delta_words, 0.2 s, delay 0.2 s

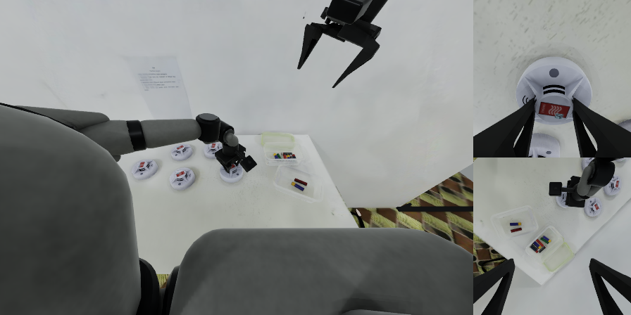R 185 103 365, -34 94 -1, -72 -25 65, 88. L -27 447 378, -1 100 -1, -72 -1 -70, 43. Base. Camera 494, -1 72 70, 100 1 0

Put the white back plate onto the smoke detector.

R left 1 up 1 tipaway 0 open 1 L right 1 down 1 away 2 tipaway 0 close 43 B500500500
